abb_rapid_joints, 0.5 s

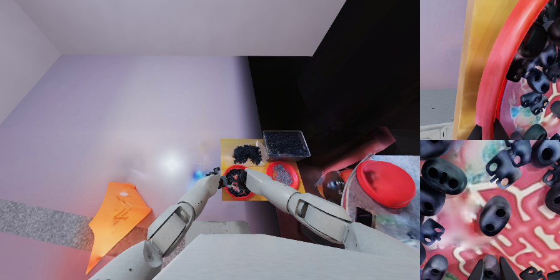R joints -23 -21 72 45 17 -23 37, 407 -158 23, -2 1 -100, 100 -3 -2, 11. L joints 14 2 -43 -36 67 33 -12, 411 -35 28, 6 -37 -93, 17 -91 38, 7. Torso joints -169. Base. Camera 161 59 1106, 49 0 -87, 0 -100 0
T_ROB_R: MoveAbsJ [-23.1,-20.6,72.0,45.1,16.7,-23.1,36.7], vmax, fine, tool0;
T_ROB_R: g_MoveTo 11.1;
T_ROB_L: MoveAbsJ [14.1,2.2,-42.7,-35.9,67.0,33.2,-11.9], vmax, fine, tool0;
T_ROB_L: g_MoveTo 7.3;
Set_torso [-169.0];
Set_base [0.0,0.0,0.0];

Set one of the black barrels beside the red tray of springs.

T_ROB_R: MoveAbsJ [-22.9,-25.5,72.0,54.8,16.8,-27.7,39.2], vmax, fine, tool0;
T_ROB_R: g_MoveTo 6.2;
T_ROB_L: MoveAbsJ [13.8,2.5,-42.4,-36.9,67.3,33.7,-12.5], vmax, fine, tool0;
T_ROB_L: g_MoveTo 2.8;
